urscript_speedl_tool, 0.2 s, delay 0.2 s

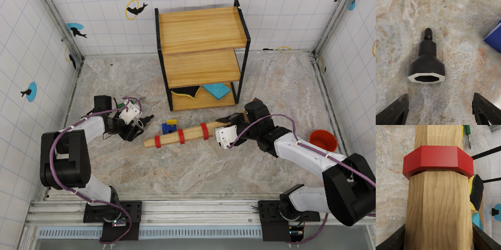R 86 828 454, -68 59 44, -17 -71 69, 54. L -243 905 506, 44 81 39, 70 -3 -72, 62. Camera 951, -3 87 49, 100 4 0

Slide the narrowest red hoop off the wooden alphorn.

speedl(in_tool([0.000, 0.000, 0.000, 0.00, 0.00, 0.00]), a=5) # right
rq_move(145) # right
speedl(in_tool([0.100, 0.110, -0.116, -0.33, 0.16, 0.38]), a=5) # left
rq_move(84) # left
